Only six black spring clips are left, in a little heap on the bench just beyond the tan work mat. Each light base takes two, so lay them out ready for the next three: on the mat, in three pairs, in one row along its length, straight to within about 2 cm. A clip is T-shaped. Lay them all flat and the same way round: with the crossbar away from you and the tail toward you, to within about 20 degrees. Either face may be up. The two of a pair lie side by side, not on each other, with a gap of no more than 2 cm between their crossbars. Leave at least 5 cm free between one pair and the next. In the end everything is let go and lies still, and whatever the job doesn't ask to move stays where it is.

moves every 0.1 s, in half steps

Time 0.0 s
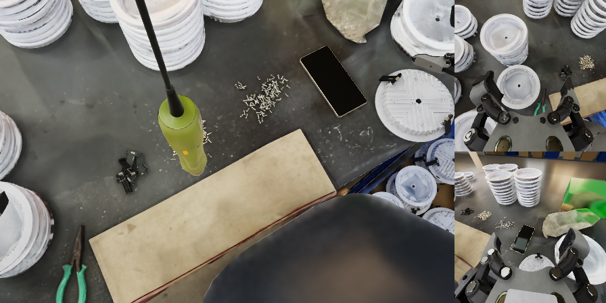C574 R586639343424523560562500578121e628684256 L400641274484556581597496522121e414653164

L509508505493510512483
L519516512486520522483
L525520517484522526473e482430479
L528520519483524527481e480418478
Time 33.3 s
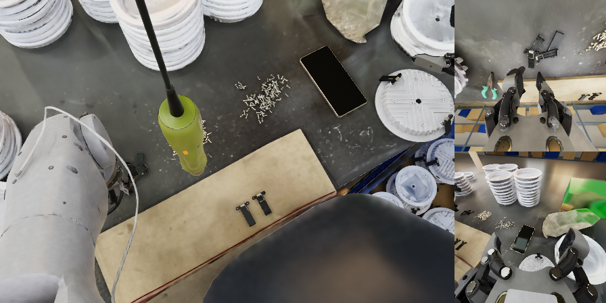C574 R586639343424523560562500578121e628684256 L447689285498600504591500541021e467572229

L500540500
L502544496
L502538496e472516510
L499526497e470512505
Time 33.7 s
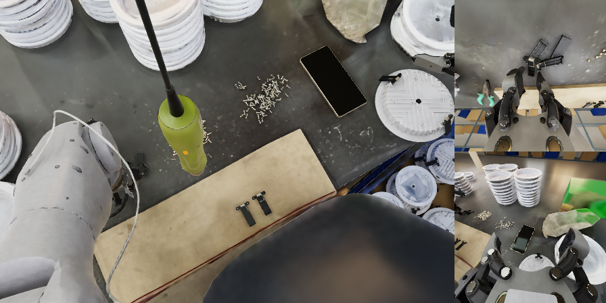C574 R586639343424523560562500578121e628684256 L447697285499600504591499541021e464575232

L503520499
L500514500
L498510499
L497504501499500502479
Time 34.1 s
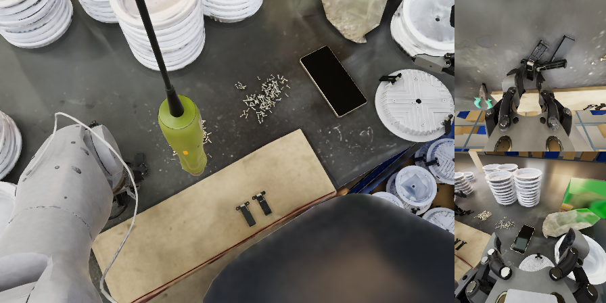C574 R586639343424523560562500578121e628684256 L447699285499600504591499541017e462577233

L497502501499500502479
L498500499500500500487
L498500499500500500487
L498500499499500502487
L498490499
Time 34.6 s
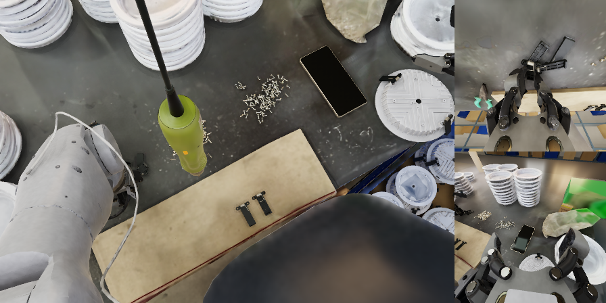C574 R586639343424523560562500578121e628684256 L447699285499600504591499541013e462576232

L498478499
L503462495e492478473
L507454490e492470464
L517448480
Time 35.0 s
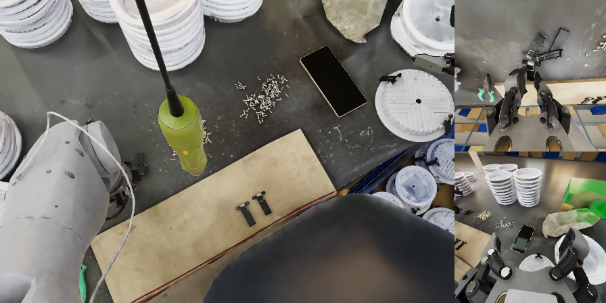C574 R586639343424523560562500578121e628684256 L448692283498600504591500541013e462573228

L520446470
L512466481
L504488497
hold
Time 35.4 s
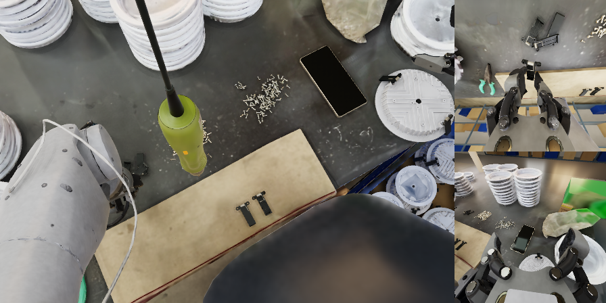C574 R586639343424523560562500578121e628684256 L450686280498600504591500541013e464568223

hold
L518500474
L534504448501498498490
L534502448
L535502451500496500490
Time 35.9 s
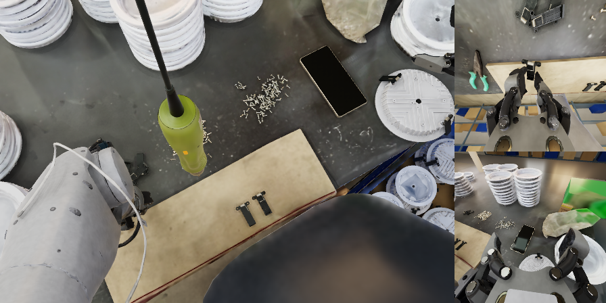C574 R586639343424523560562500578121e628684256 L456687271499600504590499543013e465565218

L540502449e497480462
L546502443e492480460
L529500466
L534502470502498501490
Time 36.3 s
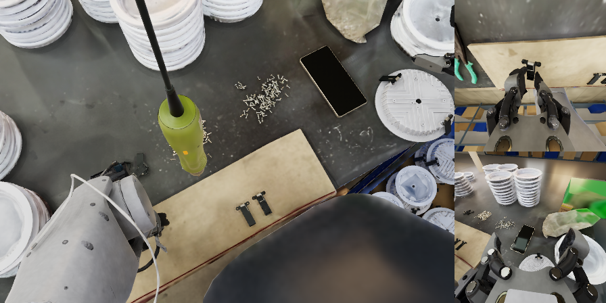C574 R586639343424523560562500578121e628684256 L464688262499600504590499544013e465561212

L545502462
L556504450500500500490
L531502471
L540502489500500500490e501500498
